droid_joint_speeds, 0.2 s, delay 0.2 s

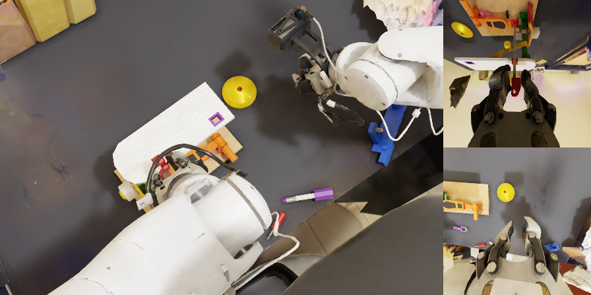R joints 27 -17 -33 -122 7 37 41, 429 -283 177, 49 9 -87, 17 -99 0, 18. L joints -56 -87 39 -117 58 -44 -27, 389 26 254, 52 5 -85, -8 100 1, 20. Camera 208 46 1001, 22 -15 -96, -56 -83 0

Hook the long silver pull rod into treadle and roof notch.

[0.00, 0.00, 0.00, 0.00, 0.00, 0.00, 0.00, 0.85, -0.02, -0.01, 0.04, 0.09, 0.11, -0.01, 0.20, 1.00]
